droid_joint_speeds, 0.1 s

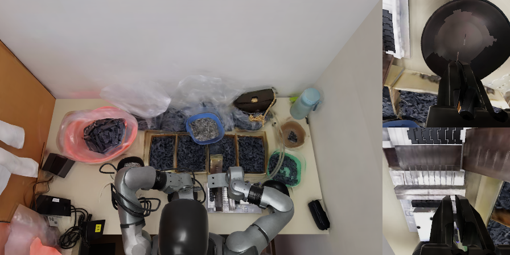R joints -68 -60 65 -29 -3 68 75, 230 -151 54, -2 -1 -100, 100 1 -2, 5. L joints -124 35 -120 -23 -19 11 -48, 203 23 66, -1 0 -100, -23 97 0, 1. Camera 26 -4 1120, 39 1 -92, 3 -100 0

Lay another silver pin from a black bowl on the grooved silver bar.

[-0.13, -0.04, 0.07, -0.02, 0.22, 0.02, -0.13, 0.95, 0.00, 0.00, 0.01, 0.00, -0.01, -0.01, -0.01, 1.00]
